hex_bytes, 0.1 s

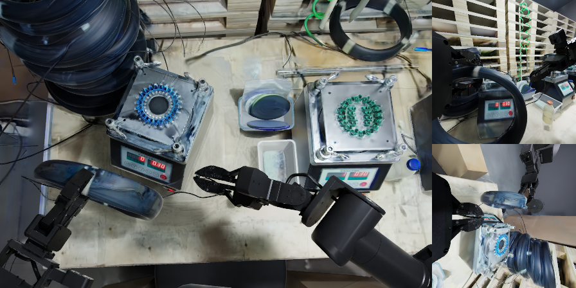R -36 797 93, -83 50 24, 27 -1 96, 6. L -275 739 83, 45 21 87, -11 98 -18, 37. Camera 1097, 0 98 21, 100 0 0

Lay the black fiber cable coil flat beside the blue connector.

79D72B81587B7EB7C1FFF7AB85E7107FC7B27EDFFF
